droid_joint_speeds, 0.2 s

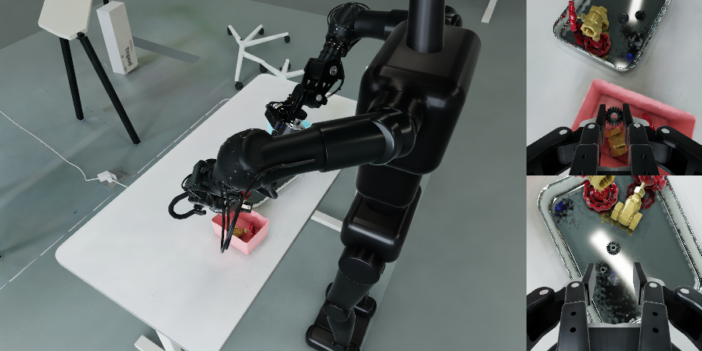R joints 81 -4 -26 82 -63 15 -24, 357 0 77, 29 32 -90, 75 -66 0, 40. L joints -77 41 35 -71 114 11 -35, 354 228 94, 12 -53 -84, -98 -21 0, 21. Camera -94 826 956, 36 -61 -70, -87 -49 -2

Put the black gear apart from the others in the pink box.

[-0.01, 0.01, 0.01, -0.03, 0.00, 0.01, 0.01, 0.54, -0.01, 0.00, 0.00, -0.03, 0.00, -0.01, 0.02, 1.00]
